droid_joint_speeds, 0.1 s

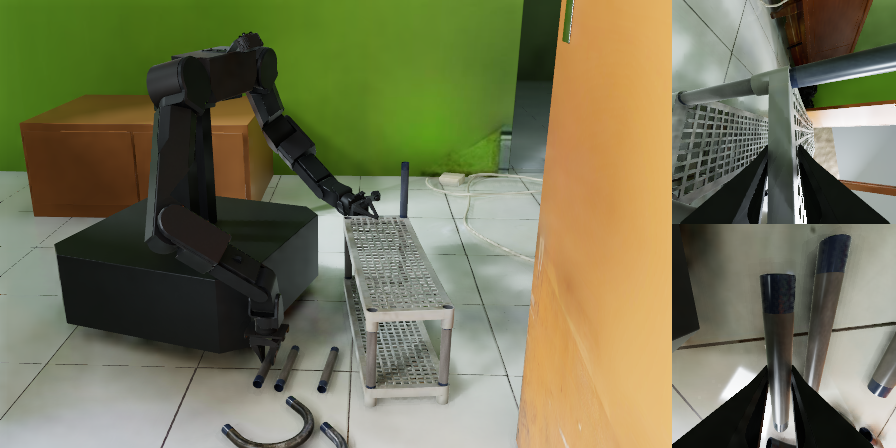R joints -15 35 55 -66 19 49 22, 258 -282 43, 0 2 -100, 98 17 0, 23. L joints -7 -44 -32 80 113 -22 -2, 364 284 242, 86 -44 -25, 11 -31 94, 32. Camera 946 -1666 972, -32 88 -34, 94 34 0

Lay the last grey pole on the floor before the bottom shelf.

[-0.03, -0.07, 0.06, 0.17, 0.08, -0.08, -0.12, 1.00, -0.01, 0.00, 0.00, 0.00, 0.00, 0.00, 0.00, 0.73]
